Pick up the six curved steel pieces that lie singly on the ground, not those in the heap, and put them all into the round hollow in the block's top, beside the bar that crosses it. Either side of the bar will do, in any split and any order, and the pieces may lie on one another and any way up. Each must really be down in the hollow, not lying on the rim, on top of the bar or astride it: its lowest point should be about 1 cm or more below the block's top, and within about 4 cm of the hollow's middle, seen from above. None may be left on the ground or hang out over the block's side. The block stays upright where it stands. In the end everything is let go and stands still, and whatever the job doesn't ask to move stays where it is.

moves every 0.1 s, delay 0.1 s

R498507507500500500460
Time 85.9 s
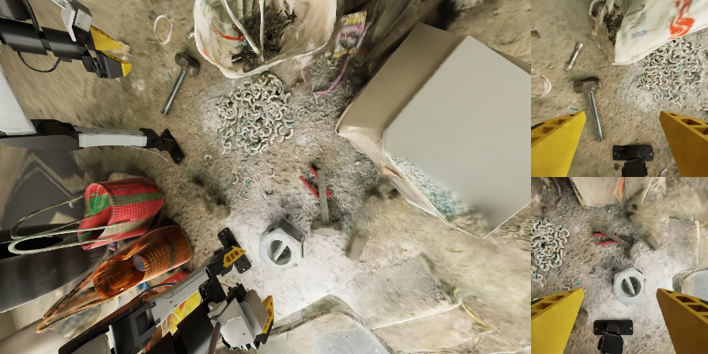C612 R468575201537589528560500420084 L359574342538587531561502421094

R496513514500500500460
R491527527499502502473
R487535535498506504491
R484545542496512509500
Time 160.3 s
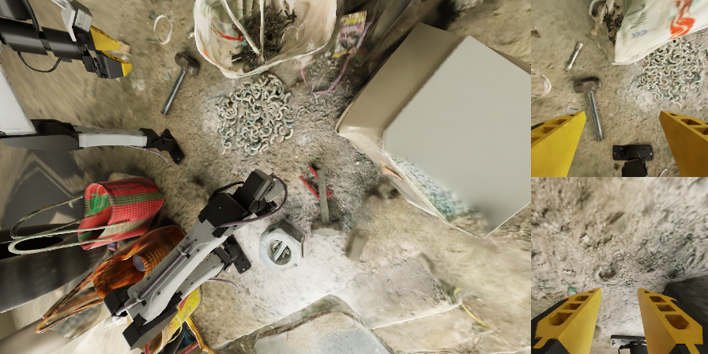C612 R452636230500600499568499427046 L359574342538587531561502421094

hold
R499511502500500500495
R498521504500500500495
R498529503499500501492
R497531501499500501492
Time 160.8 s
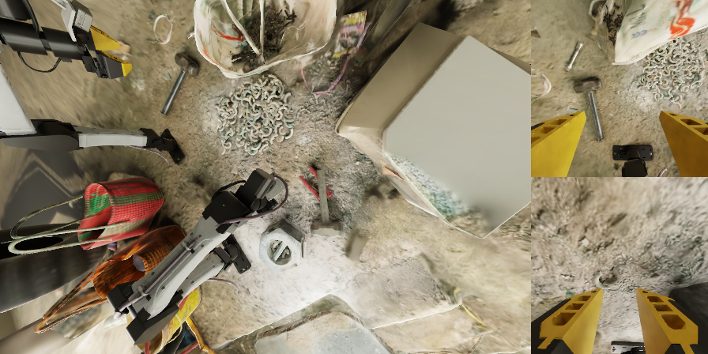C612 R451643232500600499568499427037 L359574342538587531561502421094

R499524500499500501492
R499517499499500501492
R499512498500500500492
R497510496501500500493
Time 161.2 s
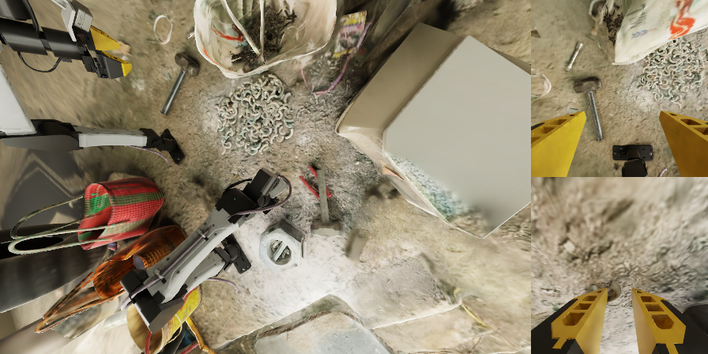C612 R451648232499600498568500427026 L359574342538587531561502421094

R497508496
R497508495
R497508496
R497508496
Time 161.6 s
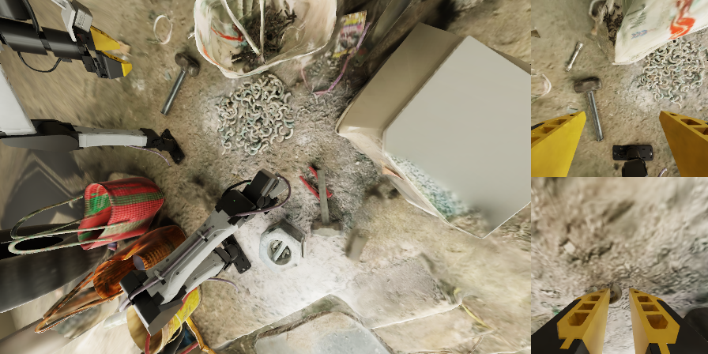C612 R451648232500600500568500427023 L359574342538587531561502421094

R497508496
R497508496
R497508495
R497508495
R497506496
R498504497
R498504497498500501495
R498504497498500501495
R498504497498500501492
R498504498499500501492
R498504497499500501493
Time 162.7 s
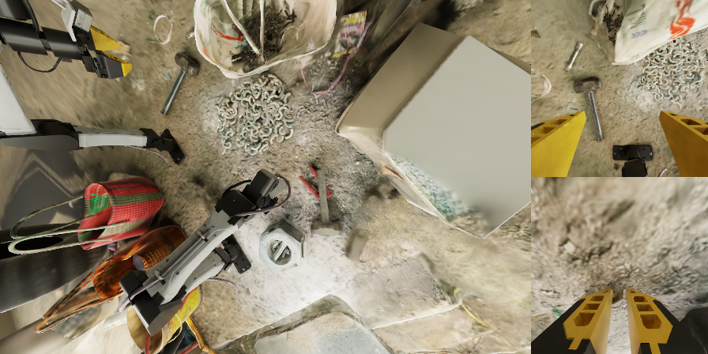C612 R451648232500600500568500427013 L359574342538587531561502421094

R498504497499500501495
R498504497498500501495
R498504497498500501495
R499504497499500501506
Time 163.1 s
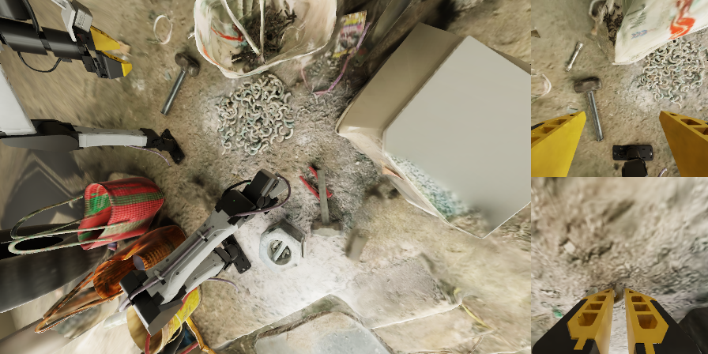C612 R451648232500600500568500427012 L359574342538587531561502421094

R499504498
R498504497
R498504497
R498504497
R498504497
R498504497
R498504497
R498494497
R498485497
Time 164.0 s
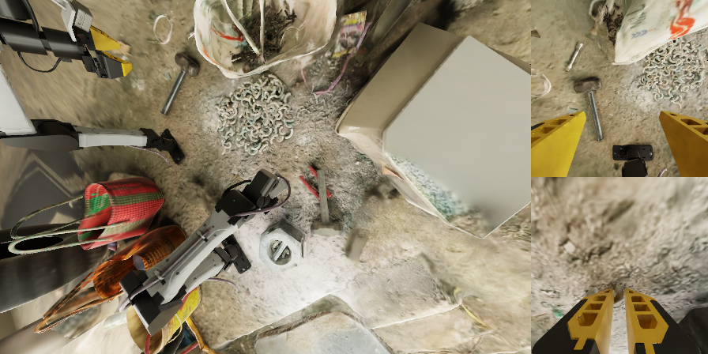C612 R451648232500600500568500427012 L359574342538587531561502421094

R500463499499495500500
R505441506503491498500
R511421511507480496500
R513411509510470495500
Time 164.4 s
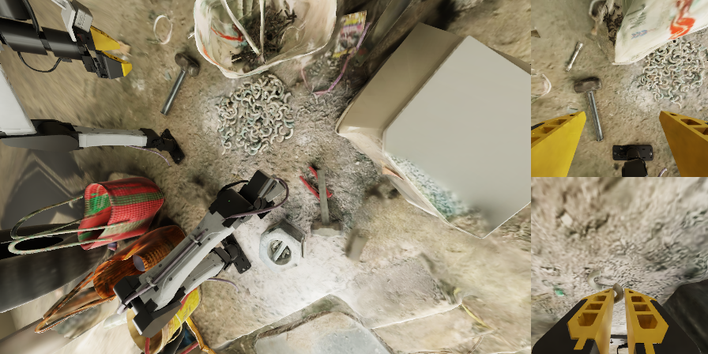C612 R448636228495600492572498431012 L359574342538587531561502421094

R515421486509461496500
R517434466509455496500
R520456444507452497500
R521471435507448497500
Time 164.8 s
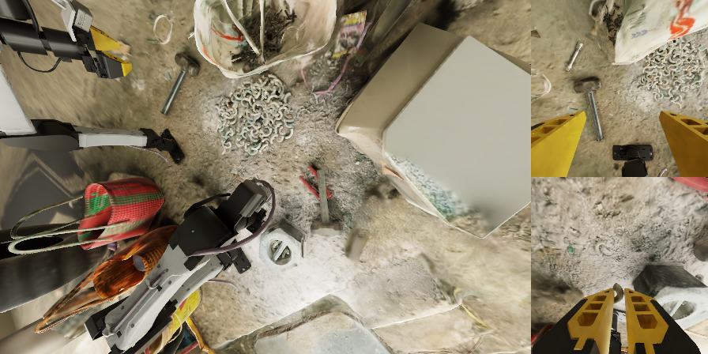C612 R452616218497600496592501461012 L359574342538587531561502421094

R517487430504448498500
R513499427501449499500
R511513443501455499500
R511523458501461499500
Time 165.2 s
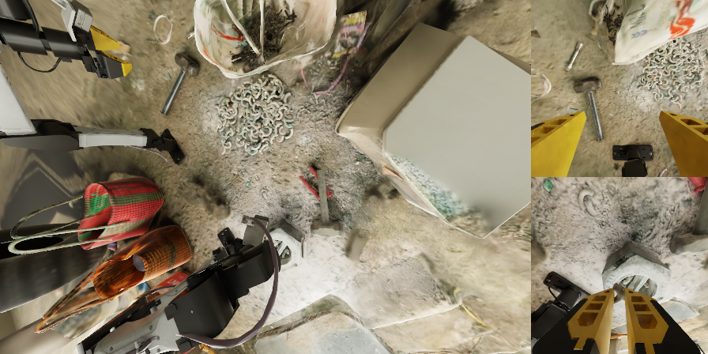C612 R458617193498600498600502503012 L359574342538587531561502421094

R508525478501471499500
R505524489501480499500
R503517496501487499500
R502514497500493500500
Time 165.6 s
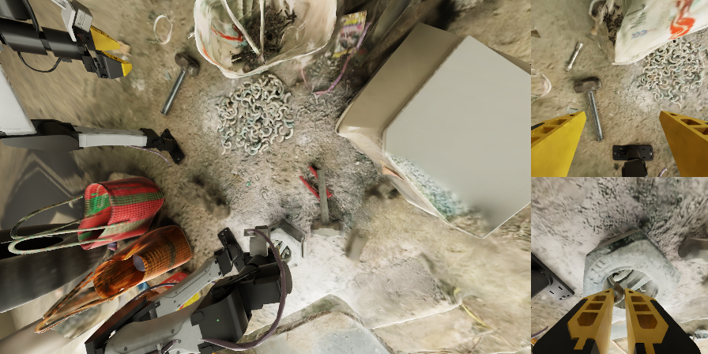C612 R460624190499600499598501522012 L359574342538587531561502421094

R502507498500496500500
R501503497
R502500498
R502500498
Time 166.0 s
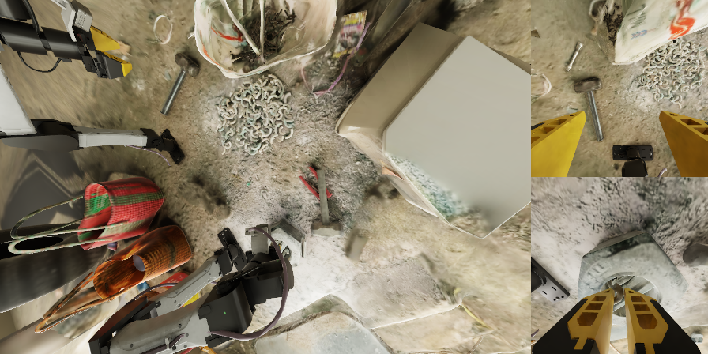C612 R460626190498600499597502524012 L359574342538587531561502421094

R502500498
R502500498
R501499497
R501499497
R502500498
R502500498
R501499498
R501499497
R502499498
R501500497
R501499497
R501499498
R502499498
R502499498
R502499498
R502499498
R502499498
R502499498
R501499499
hold
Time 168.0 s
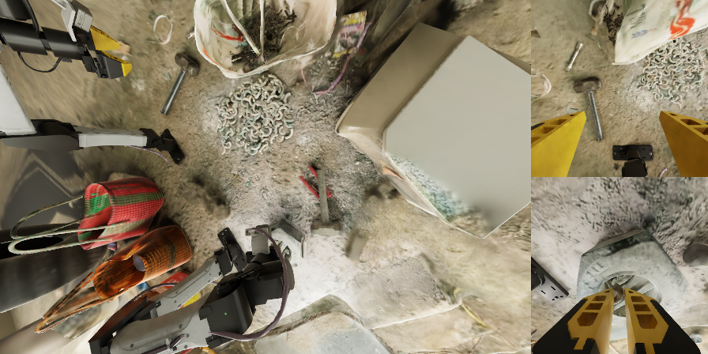C612 R460626189498600499597502525012 L359574342538587531561502421094

hold
R501499499500500499514
R501499499500500499508
hold
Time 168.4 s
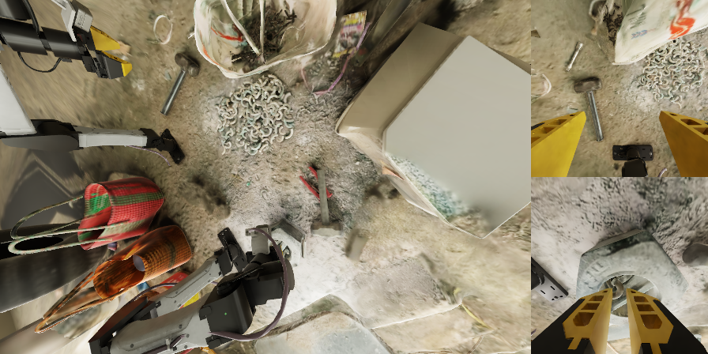C612 R460626189499600499597502525022 L359574342538587531561502421094

hold
hold
hold
hold
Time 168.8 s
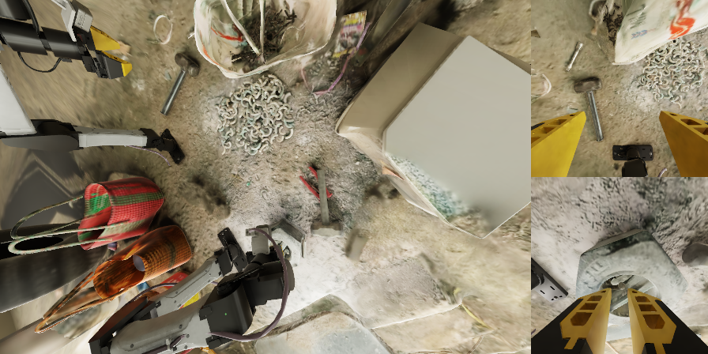C612 R460626189499600499597502525020 L359574342538587531561502421094

hold
hold
hold
hold
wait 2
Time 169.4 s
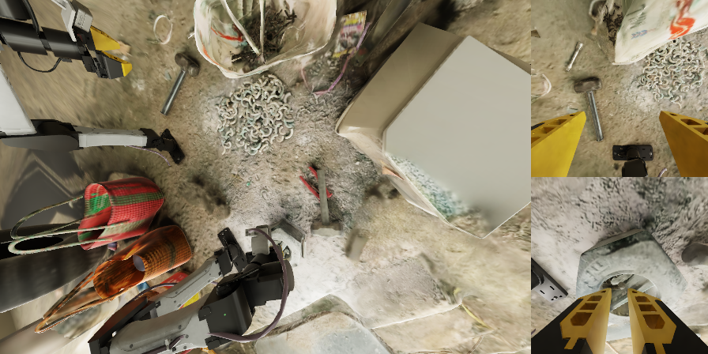C612 R460626189499600499597501525020 L359574342538587531561502421094

hold
R500490500
R500480500
R497466516501505499500
R496456533502509497500
R489469557502520496527
R482486571502531497527
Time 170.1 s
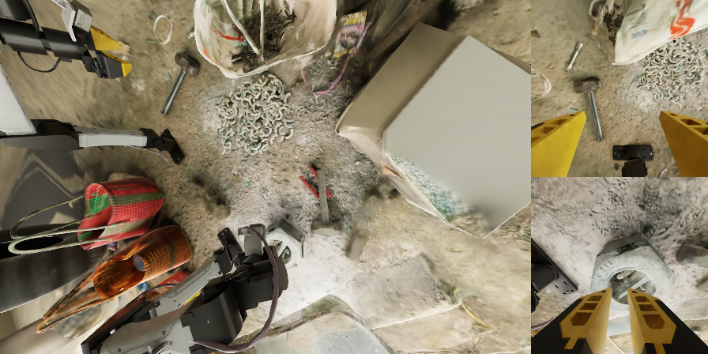C612 R456616200500600499598500520039 L359574342538587531561502421094

R476502577501541500513
R475510577500548501500
R477519573501548500500
R479526568501547499500
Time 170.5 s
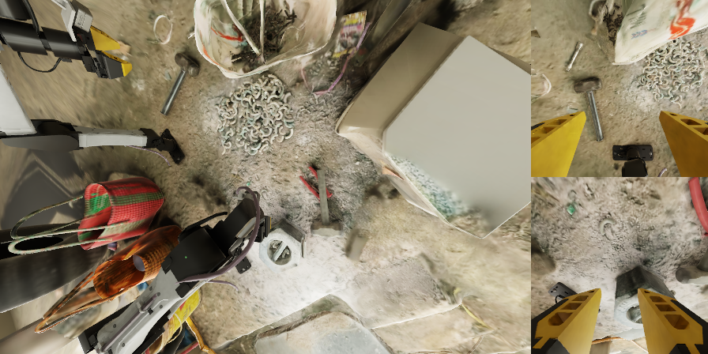C612 R447621224500600498599500486046 L359574342538587531561502421094

R485534548501538500500
R490538532501530501500
R493534514499520501500
R491532504497512503500
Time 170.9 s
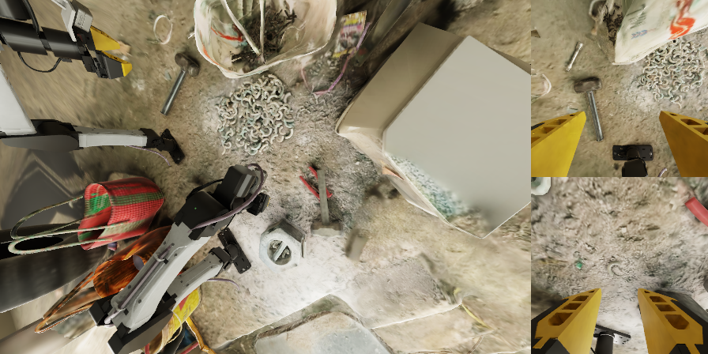C612 R445632234501600501592499461046 L359574342538587531561502421094

R493520502497507503500
R494511501498504502500
R495507502499502502500
R495506502
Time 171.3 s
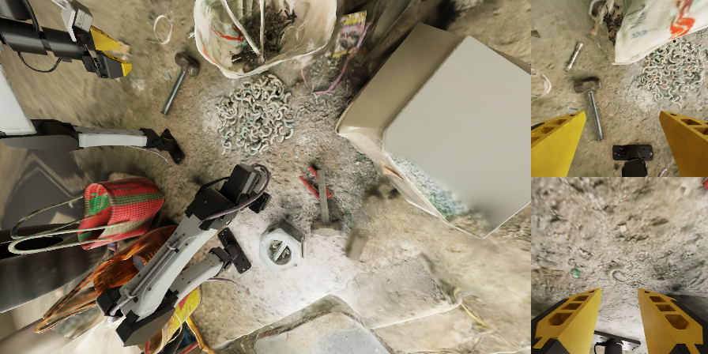C612 R445635234501600500590499457046 L359574342538587531561502421094

R495505502
R495505502
R495505503
R496504503
R496504503
R496504503
R495504503
R496504503
R496504503
R496504503
R495504503
R496504503
R496504503
R496504503
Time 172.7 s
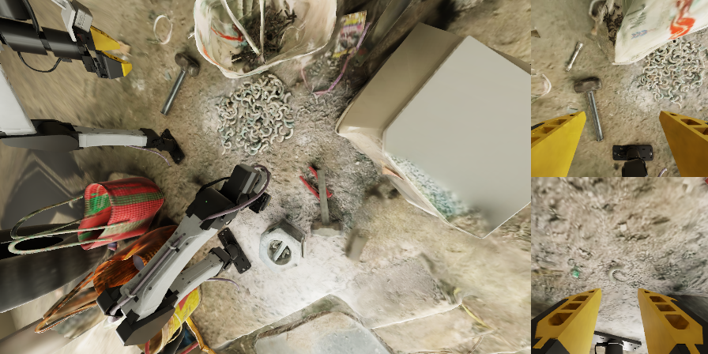C612 R445635234501600499590499457046 L359574342538587531561502421094

R496504503
R496504503
R497503502
R498501502
hold
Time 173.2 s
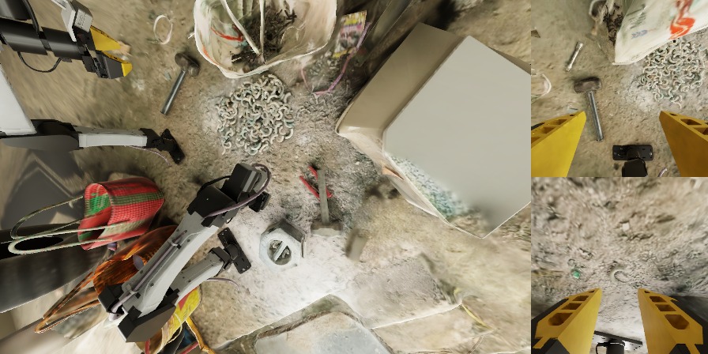C612 R444636234500600498590500457046 L359574342538587531561502421094

hold
R495506501500504500495
R490513500500508500495
R486524497499514501492
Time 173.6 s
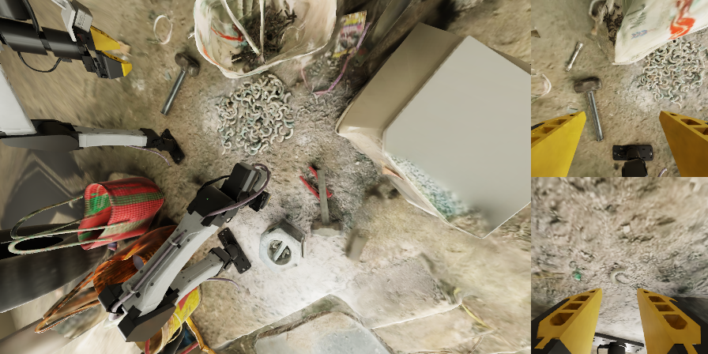C612 R443637235500600500589500455042 L359574342538587531561502421094

R486530495498518501492
R491528495498515501492
R495524495498510501495
R498517496499505501500
